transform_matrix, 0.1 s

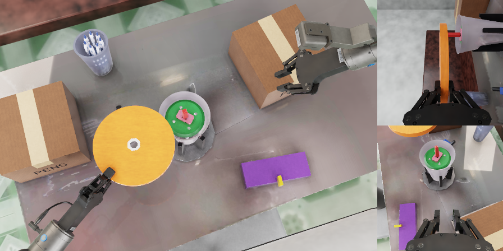R 361 -230 269, 17 68 -72, 97 -24 0, 22. L 303 156 210, 55 -83 0, 0 0 -100, 12. Camera 117 51 1045, 27 -9 -96, -32 -95 0
right matrix: 0.172 0.971 0.167 0.361 0.696 -0.240 0.676 -0.230 0.697 0.000 -0.717 0.269; gripper: 0.022
left matrix: -0.834 0.004 0.551 0.303 -0.551 0.001 -0.834 0.156 -0.003 -1.000 0.001 0.210; gripper: 0.012

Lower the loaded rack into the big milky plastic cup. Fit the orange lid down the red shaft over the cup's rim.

right matrix: 0.183 0.967 0.177 0.360 0.689 -0.254 0.679 -0.238 0.702 -0.002 -0.713 0.271; gripper: 0.024
left matrix: -0.858 0.004 0.514 0.300 -0.514 0.001 -0.858 0.148 -0.003 -1.000 0.001 0.213; gripper: 0.000
